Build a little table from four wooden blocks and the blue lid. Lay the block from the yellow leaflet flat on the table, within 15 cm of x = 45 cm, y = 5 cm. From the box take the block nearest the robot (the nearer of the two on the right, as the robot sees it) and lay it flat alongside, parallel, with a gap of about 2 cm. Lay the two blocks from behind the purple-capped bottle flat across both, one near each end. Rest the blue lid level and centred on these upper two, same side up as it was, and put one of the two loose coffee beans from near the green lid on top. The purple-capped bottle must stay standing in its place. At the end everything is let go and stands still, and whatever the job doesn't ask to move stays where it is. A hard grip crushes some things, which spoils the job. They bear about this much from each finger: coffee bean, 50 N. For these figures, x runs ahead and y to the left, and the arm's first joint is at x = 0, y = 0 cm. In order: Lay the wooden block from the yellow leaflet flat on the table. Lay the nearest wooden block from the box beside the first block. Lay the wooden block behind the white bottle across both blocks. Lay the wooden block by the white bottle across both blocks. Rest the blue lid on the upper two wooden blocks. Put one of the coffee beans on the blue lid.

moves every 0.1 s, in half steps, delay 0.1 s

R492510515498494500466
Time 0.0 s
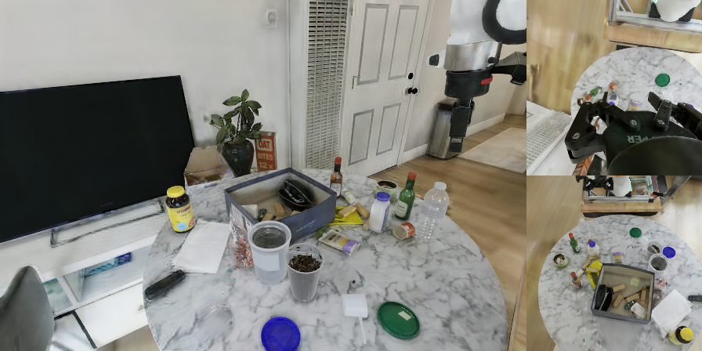C527 R611560393516599504440513421088e660459293

R483518528498490500466
R467532550496480502469
R458542569494472503478
R459538565494476503487
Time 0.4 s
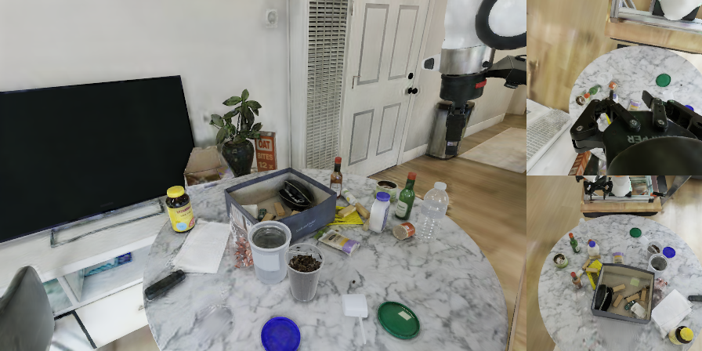C527 R609562395515599504444512418063e658458296

R456542571494472503500
R450544574493468505500
R448544574493466505500
R447546579493464505500
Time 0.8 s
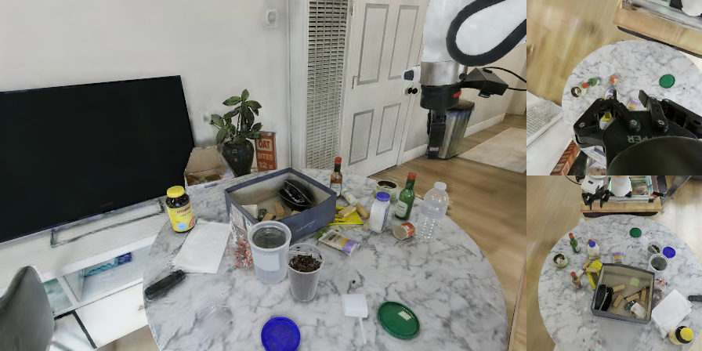C527 R604569404514599504456510411054e651457307

R445550581493462505500
R450546574493466505500
R450548576493464505500
R449550578493460507500
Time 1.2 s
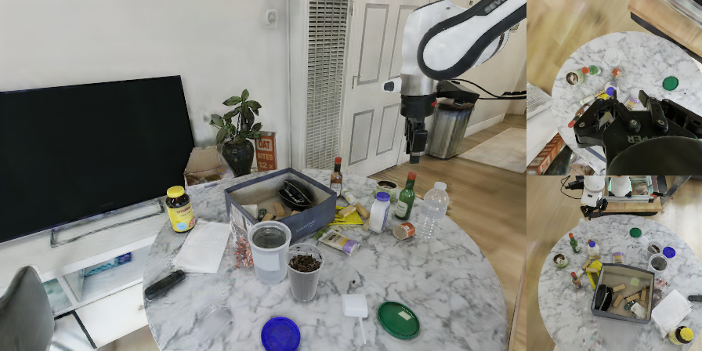C527 R597576414512599503472507404054e642458318

R454544570495464507500
R454548572495464507500
R452550574494460505500
R457544567496466504500
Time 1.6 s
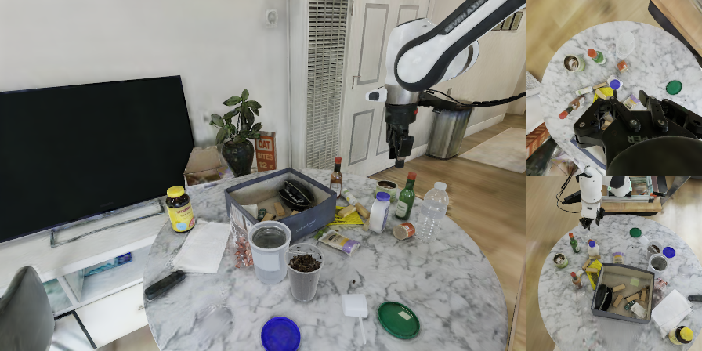C527 R592583422510600502490503401054e634460328

R456548571497464506500
R454554574497462506500
R461548565497466506500
R462554569497464506500
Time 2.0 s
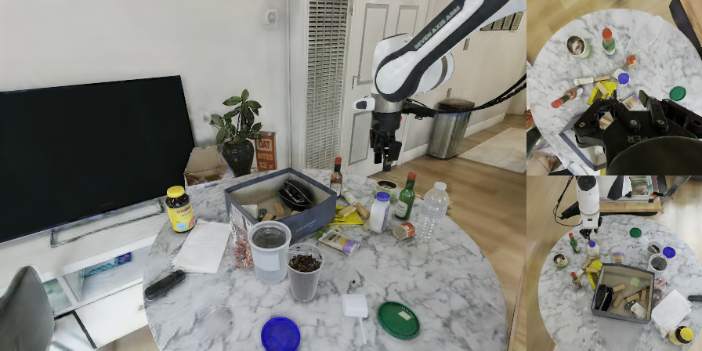C527 R586590430508600501508501400054e626465336

R458558571497462506500
R461554567497464506500
R459560567499464508500
R458566569499464508500
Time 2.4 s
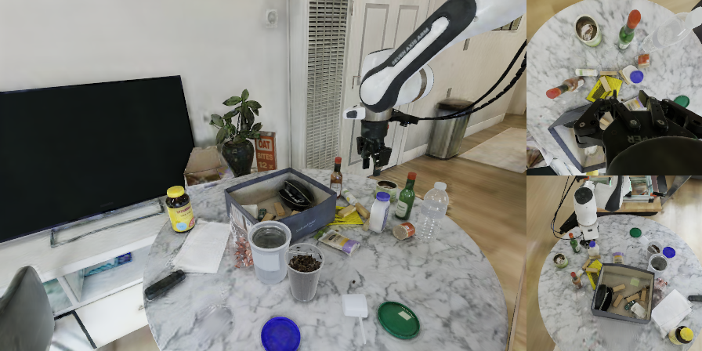C527 R582597438506600501526499403054e620471345

R459564565499466508500
R461572563497466508500
R462572559499466508500
R466568552499470508500
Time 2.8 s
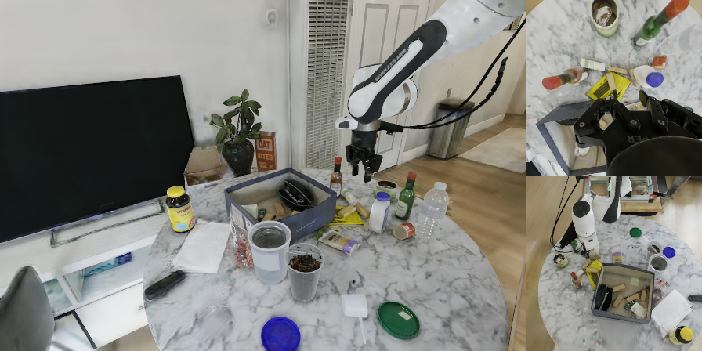C527 R577607445505600500542498409054e616478353

R471562544499476508500
R476552535499480508500
R479542531499484508500
R483532526501486508500
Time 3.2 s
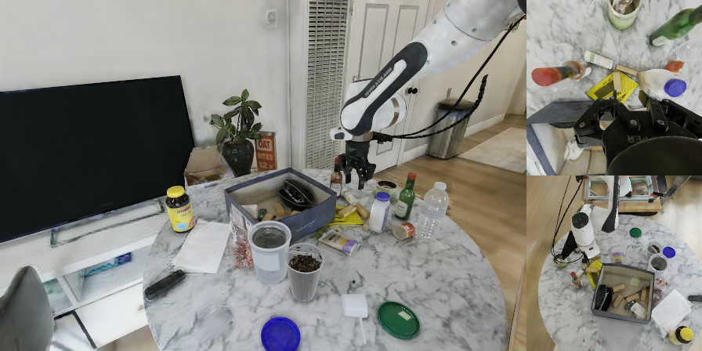C527 R575616450503600500552498415054e613485360

R484522522501490508500
R486518518501492506500
R487516514501492506500
R487518512501492506500
